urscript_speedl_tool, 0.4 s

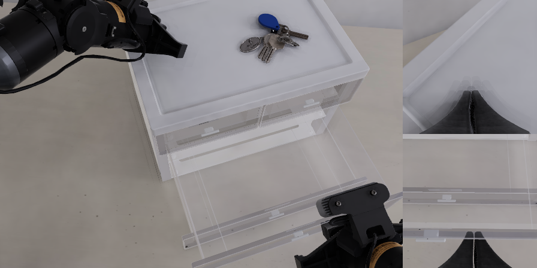R 191 570 151, -17 83 53, 95 0 30, 0. L -69 455 439, 38 70 60, 85 0 -53, 0. Camera 697, 0 88 48, 100 0 0

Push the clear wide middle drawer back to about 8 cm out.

speedl(in_tool([0.081, -0.002, 0.053, 0.00, 0.01, 0.00]), a=5) # right
rq_move(255) # right
speedl(in_tool([0.001, -0.001, 0.001, 0.00, 0.00, 0.00]), a=5) # left
rq_move(255) # left
